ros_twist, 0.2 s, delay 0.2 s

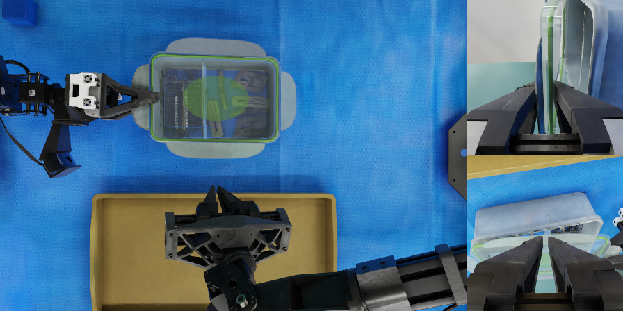R -57 11 131, 45 18 -88, 0 98 20, 0. L 85 108 98, -2 -100 -1, 1 1 -100, 8. Camera 3 0 699, 0 -2 -100, 0 -100 2

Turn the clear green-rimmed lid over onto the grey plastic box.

right_twist: {linear: {x: 0.000, y: 0.000, z: 0.000}, angular: {x: 0.00, y: 0.00, z: 0.00}}
right_gripper: {position: 0.000}
left_twist: {linear: {x: 0.021, y: 0.005, z: 0.000}, angular: {x: 0.00, y: 0.00, z: 0.03}}
left_gripper: {position: 0.000}
